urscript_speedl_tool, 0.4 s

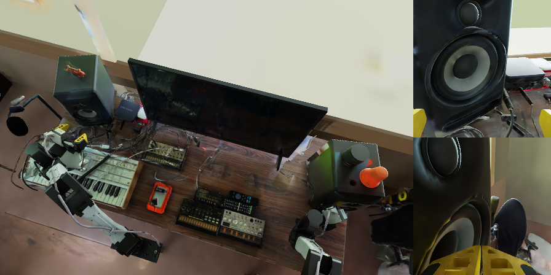R 573 1111 157, 96 9 28, 28 1 -96, 0. L -568 1118 511, 47 8 88, 88 -3 -47, 93. Camera 1258, 2 92 40, 100 -2 0

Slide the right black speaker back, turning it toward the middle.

speedl(in_tool([-0.005, 0.000, -0.007, -0.26, 0.01, 0.02]), a=5) # right
rq_move(255) # right
speedl(in_tool([0.000, 0.000, 0.000, 0.00, 0.00, 0.00]), a=5) # left
rq_move(0) # left
